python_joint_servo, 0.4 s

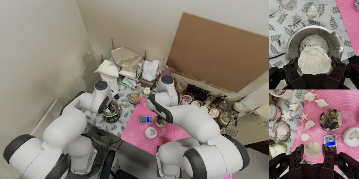R joints 17 -26 -1 -162 0 135 65, 337 -211 189, 0 0 -100, -100 6 0, 42. L joints -5 -30 -27 -165 -19 136 -15, 290 147 169, 0 1 -100, -72 -69 -1, 71. Camera -113 -44 1244, 46 1 -89, 5 -100 2
right.servo_j([0.299, -0.461, -0.016, -2.822, -0.003, 2.362, 1.134])
right.gripper.move(0.042)
left.servo_j([-0.093, -0.527, -0.476, -2.878, -0.328, 2.370, -0.255])
left.gripper.move(0.071)

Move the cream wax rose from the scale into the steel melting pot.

left.servo_j([-0.086, -0.505, -0.472, -2.853, -0.324, 2.366, -0.239])
left.gripper.move(0.050)
